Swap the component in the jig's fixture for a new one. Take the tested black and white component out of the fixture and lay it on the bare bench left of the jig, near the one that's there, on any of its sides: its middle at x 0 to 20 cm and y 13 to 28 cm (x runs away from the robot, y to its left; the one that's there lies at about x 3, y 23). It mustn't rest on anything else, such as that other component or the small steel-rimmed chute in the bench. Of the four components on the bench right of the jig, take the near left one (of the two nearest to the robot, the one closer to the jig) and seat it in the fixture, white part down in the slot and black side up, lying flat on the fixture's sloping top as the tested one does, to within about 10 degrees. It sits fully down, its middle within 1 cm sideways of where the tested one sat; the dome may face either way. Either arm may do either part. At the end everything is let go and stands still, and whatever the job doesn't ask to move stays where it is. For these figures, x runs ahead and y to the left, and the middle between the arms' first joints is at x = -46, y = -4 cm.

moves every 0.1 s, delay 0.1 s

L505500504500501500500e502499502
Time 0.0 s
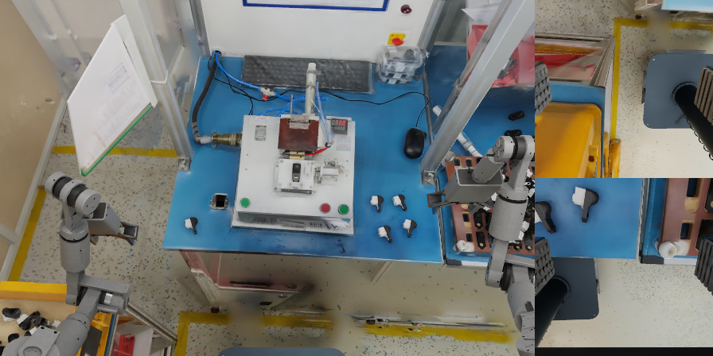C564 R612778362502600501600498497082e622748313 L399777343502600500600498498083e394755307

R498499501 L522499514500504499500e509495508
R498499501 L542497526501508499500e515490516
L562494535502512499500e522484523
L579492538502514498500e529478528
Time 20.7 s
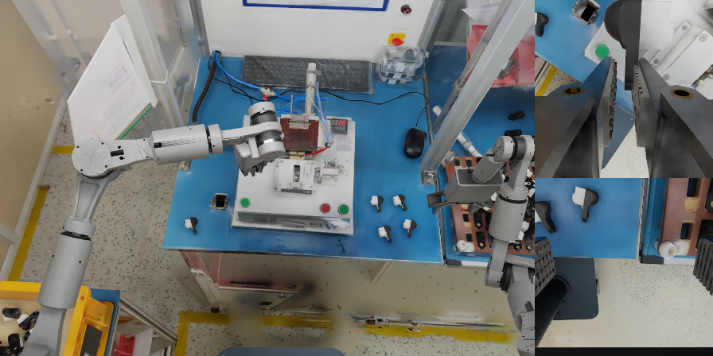C564 R612778362502600501600498497082e622748313 L479762386493598518586496550010e418673342

L419615530e441565508
L411619512498499502500e440566499
L412610495497500503500e444559492
L427588483497502502500e453546488
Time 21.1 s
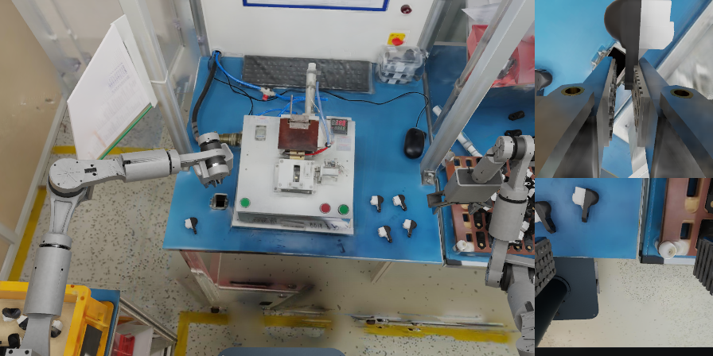C564 R612778362502600501600498497082e622748313 L449803392492598518586498551010e400692343

L453554483498502502500e470527490
L481521492e489510496
L497504498
hold
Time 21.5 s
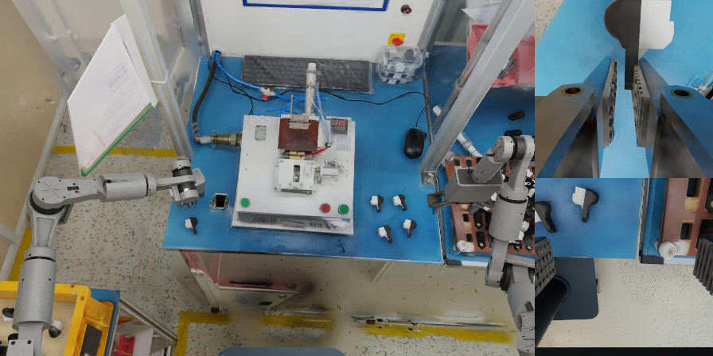C564 R612778362502600501600498497082e621749312 L436817388490598516587501550010e390702340

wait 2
R496507501501498500500e496505496
R485525502503494501500e486517484
R471545501505489503500e473531469
R459557496507485504500e462539454
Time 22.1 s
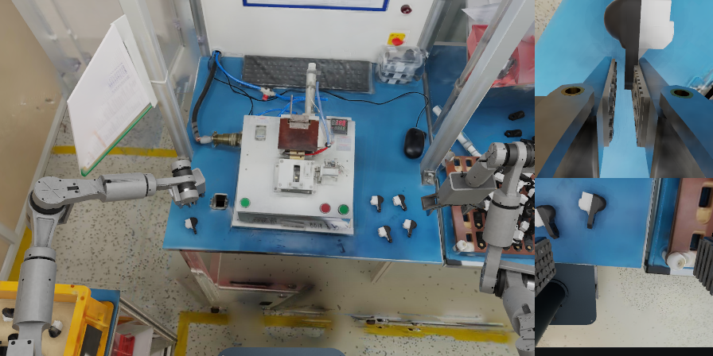C564 R606787364500600507600499506082e615755306 L437817388490598516587501550010e390702340

R453560492509484504500e455539444
R453554489509485503500e452533440
R458543486509488502500e455523444
R466530488507492502500e463515454
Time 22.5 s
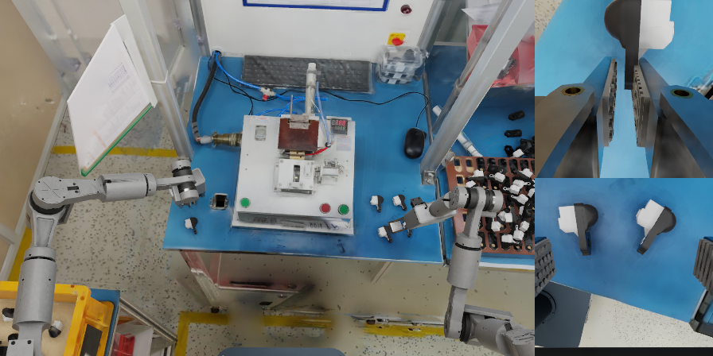C564 R587811361493597522595500530082e598768285 L437817388490598516587501550010e390702340

R480517491504496501500e476507472
R492507495e491502489
R498502498
hold
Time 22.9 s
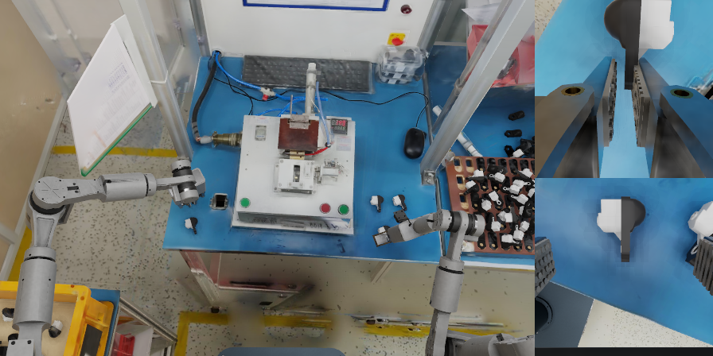C564 R582813359492597524595500532082e591770277 L437817388490598516587501550010e390702340

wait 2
R501503500500500500460 L500502500
R501506500500500501460 L500504500
R501507499500500501460e522502499 L499504500
R501506498500500500478e528502500 L499504500
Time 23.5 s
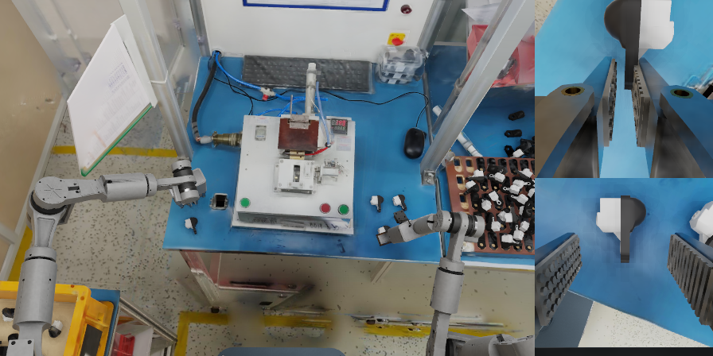C564 R582815360490596525595501532035e593770276 L437817388490598516587500549010e391702340

R504506499 L500503500
R502506499499500499506 L500503500
R501504499e520500502 L500503500
R500503500e526499502 L500503499
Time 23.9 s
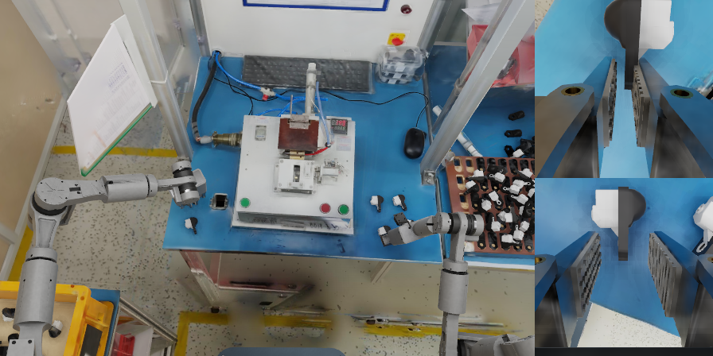C564 R582817359491597524595501532031e600771276 L437819388490598516587500550010e391703340

R504504500 L500502500
R502504499 L500502500
R501503499 L500502500
R500503500e517499501 L500502500
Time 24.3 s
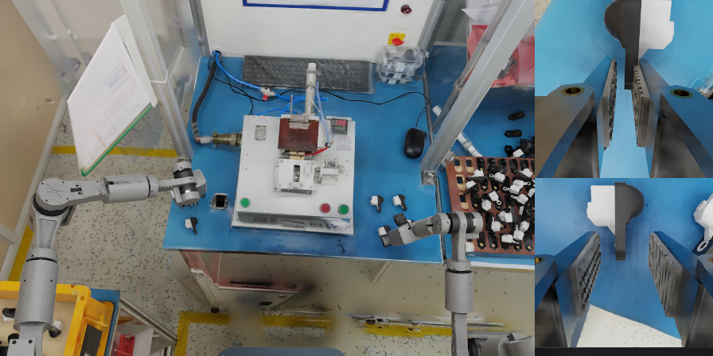C564 R584818359492597524595500532031e606771276 L437819388490598516587500550010e391703340

R500503500e520498502
R503503500 L500502499
R502502500 L500502499499500499500
R501502499 L499502500
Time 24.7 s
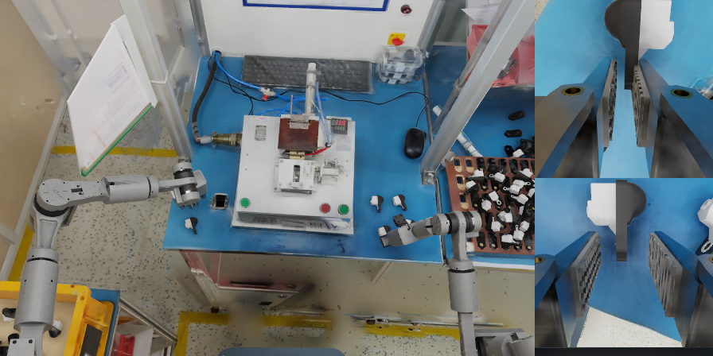C564 R583820359492597524595500532031e611770276 L437820388491598516587500549010e391704340

R500502499e510499499
R501503500e512499500 L500502500
R502503500
R501502500 L500502499
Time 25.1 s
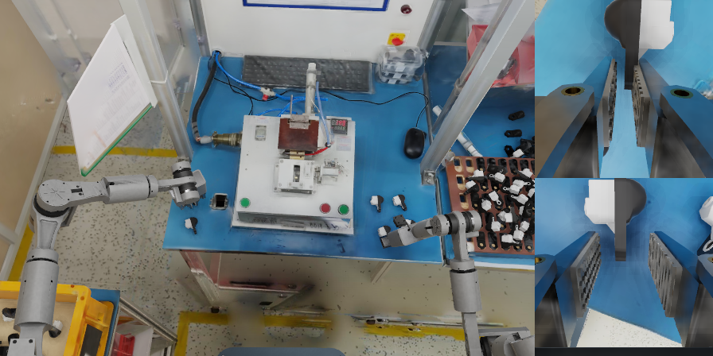C564 R584821359492597524595500532031e612770276 L437821389491598516587500550010e391704340

R500502500
R500503499 L500501500
Re507499499
Re507499500
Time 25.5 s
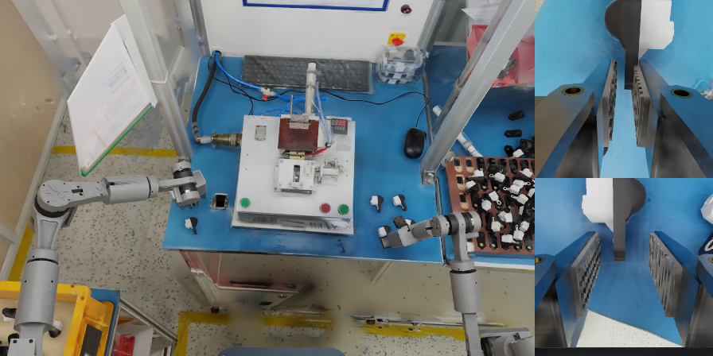C564 R583821358492597524595500532031e613770276 L437821388491598516587500550010e391704340

hold
hold
hold
R500500500500500501495 L500500500500499500536
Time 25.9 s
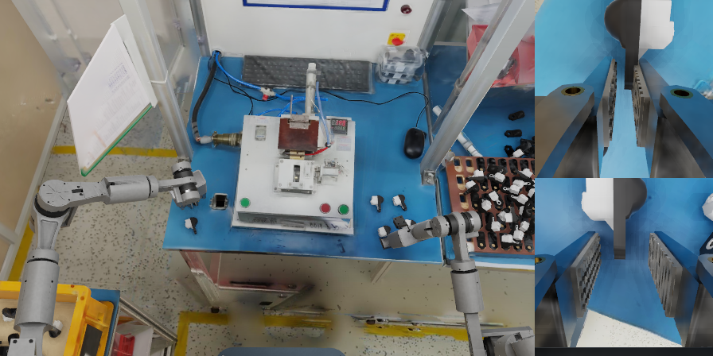C564 R584822358492597524595500532031e614770276 L437821388491598516587500550013e391704340

R500500500500500501495 L499501499500499500536
R501500500500500500495 L500500500500500500529
R500500500500500500491 L500500500500500500509
R500500500500500500491
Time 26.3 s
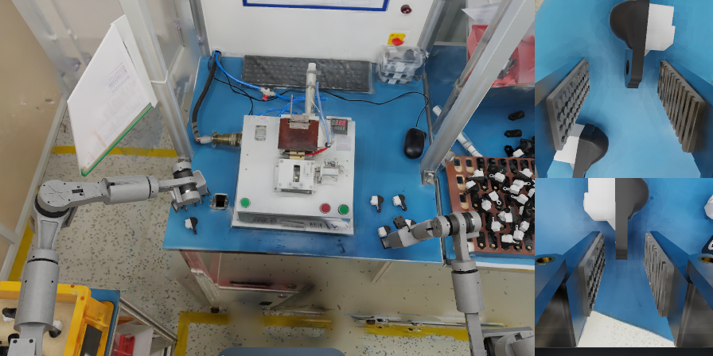C564 R584822358491597524595501532024e615770276 L437821388491598516587500550044e391704340

R500500500500500500491
R500500500500500500492
R500500500500500500493
R500500500500500500494
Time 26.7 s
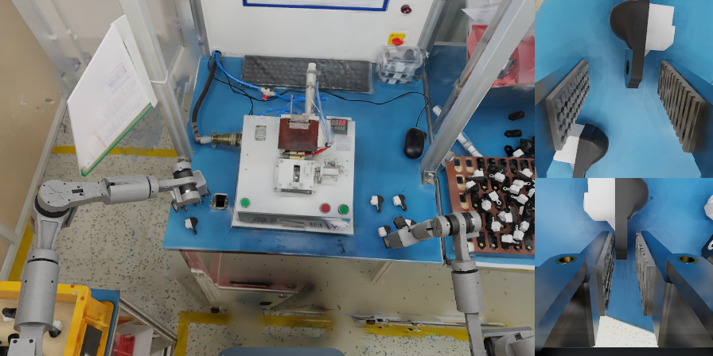C564 R584822358491597524595501532009e615770276 L437821388491598516587500550044e391704340

R500500500500500500495
R500500500500500500495
R500500500500500500495
R500500500500500500506
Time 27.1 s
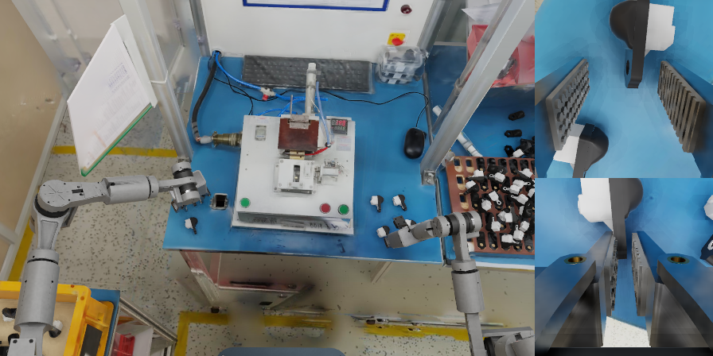C564 R584822358491597524595501532009e615770276 L437821388491598516587500550044e391704340

hold
hold
hold
hold
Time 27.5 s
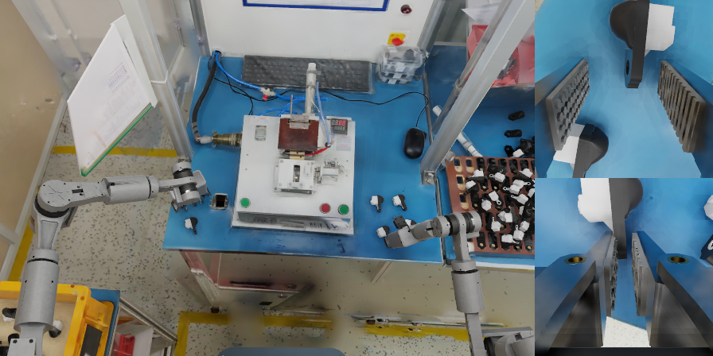C564 R584822358491597524595501532009e614769278 L437821388491598516587500550044e391703340

hold
R498476500 L500482496
R497453500 L500463492
R484448505505497495500 L509456491498497497500
R472452504507494491500 L514457491497494494500
R463454502507492491500 L520459491496492493500
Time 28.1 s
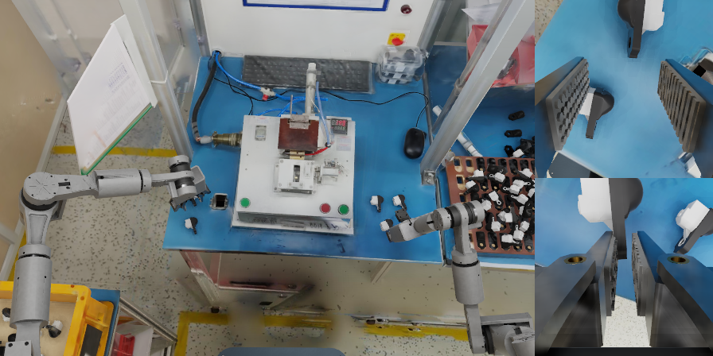C564 R579803358498596527593493536009e614765289 L440806383494599512584498554044e387696341

R464454503507493491500 L521460491494491492500
R469454504507492489500 L522460491494491491500
R468454505507492489500e468470546 L521460491495490492500
R463454503506493490500 L521460491494490492500
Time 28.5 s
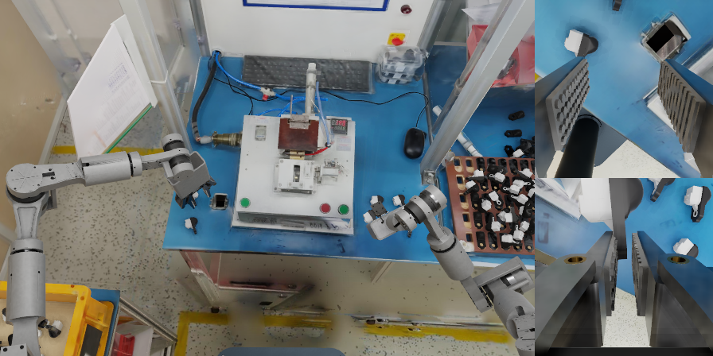C564 R563782359510593536586474544009e608752310 L450787378506600501574494567044e384687341

R462454502506493490500 L522460491494491491500
R477472502504495495500 L512476496497495495500
R492491501 L503492500
hold
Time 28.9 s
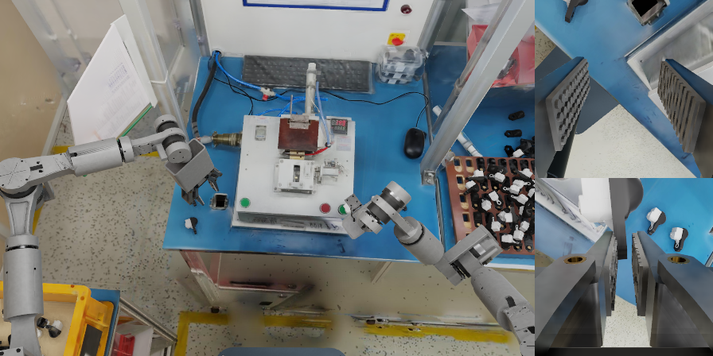C564 R554772359513590541581467547009e598745317 L455779376512599498569493572044e383684341

hold
hold
R499501500501500499500e499500499
R498505500501497495500e495501498
R496511500502493489500e491502496
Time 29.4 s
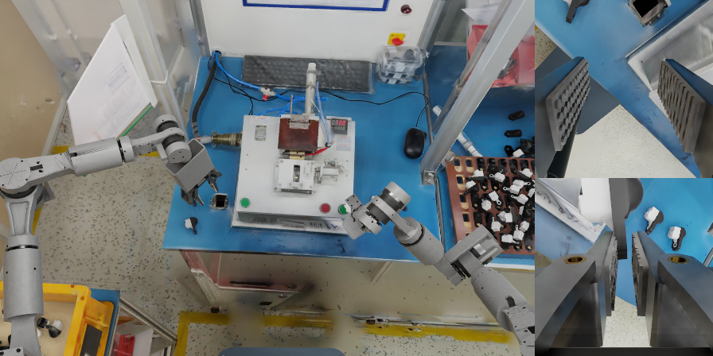C564 R555773359516589542580463548009e597746317 L455779376512599498569493572044e383684341

R494515501504489485500e488503494
R492515501505486481500e485504493
R490512502507484477500e481503492
R486507504510481474500e479503491
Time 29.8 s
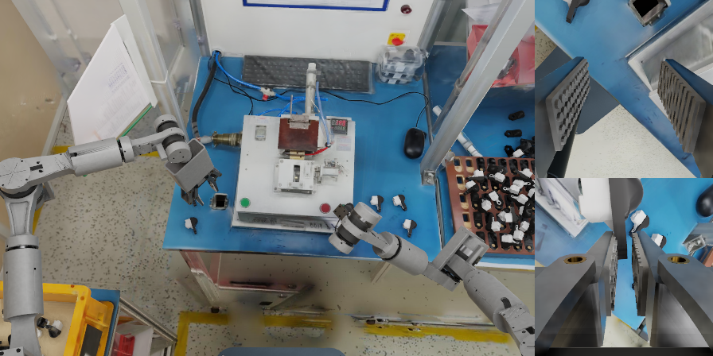C564 R553779360531579553555440557009e592747314 L455779376512599498569493572044e383684341

R482500506513479472500e479503491
R477492506515478472500e479502491
R471484504517478472500e480502491
R465477502519478473500e480501491
